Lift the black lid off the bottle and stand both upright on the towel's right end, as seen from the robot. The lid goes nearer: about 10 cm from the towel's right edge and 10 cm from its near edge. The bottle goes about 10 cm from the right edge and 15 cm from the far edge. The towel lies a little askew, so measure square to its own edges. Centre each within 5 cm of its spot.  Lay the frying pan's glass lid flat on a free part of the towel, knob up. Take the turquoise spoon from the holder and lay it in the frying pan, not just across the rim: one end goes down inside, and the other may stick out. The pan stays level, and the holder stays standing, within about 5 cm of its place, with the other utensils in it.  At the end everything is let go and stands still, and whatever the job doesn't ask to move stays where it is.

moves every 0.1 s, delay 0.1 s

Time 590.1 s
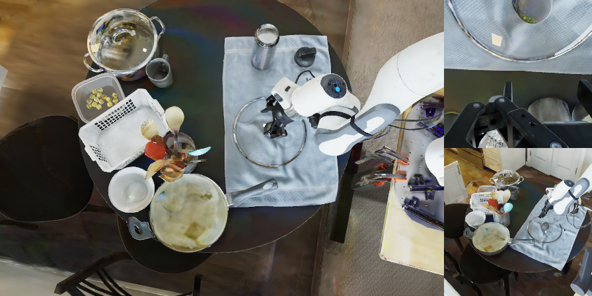C578 R532797334461592496512501401072e636661327

R462434472499494488500
R459438475499494488500
R454447476500494489500
R450454477500494489500
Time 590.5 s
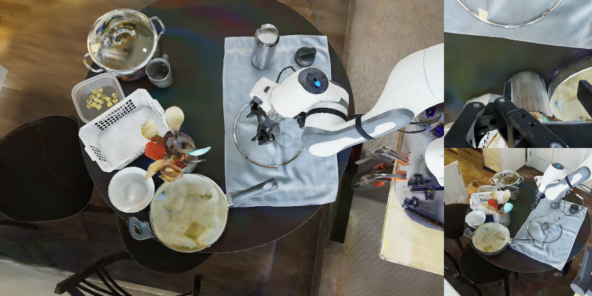C578 R518775323469595491521498402072e639657319

R447469479501496490500
R443483480501498491500
R445500484501500493500
R448511487502501494500
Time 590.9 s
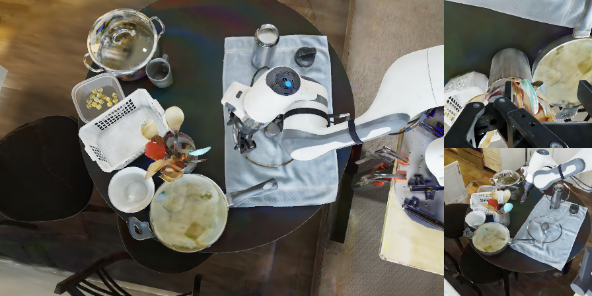C578 R504763313474596489527496404072e633661317

R455517492502502495500
R462518496502503495500
R471515501502503495500
R479512505502503496500
